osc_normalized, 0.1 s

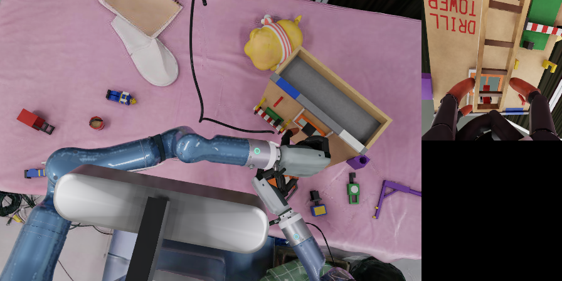R 393 -195 147, 93 -36 -1, 35 92 -16, 47, tips 29 97 122, 23 136 141, 4 69 73, -14 77 67, -32 79 67. L 433 -215 248, 77 -18 -61, -35 -92 -17, 44, tips -17 89 124, -3 128 151, 7 71 81, 25 77 72, 45 80 77. Camera 228 -36 1111, 18 4 -98, 20 -98 0

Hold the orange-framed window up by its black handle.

[0.014, -0.008, -0.003, 0.000, 0.000, 0.000, 1.00, 0.000, 0.000, 0.000, 0.000, 0.000, 0.000, 0.000, 0.000, 0.000, 0.000, 0.000, 0.000, 0.000, 0.000, 0.000, 0.000, 0.000, 0.000, 0.000, 0.000, 0.000, 0.15, 0.000, 0.000, 0.000, 0.000, 0.000, 0.000, 0.000, 0.000, 0.000, 0.000, 0.000, 0.000, 0.000, 0.000, 0.000]
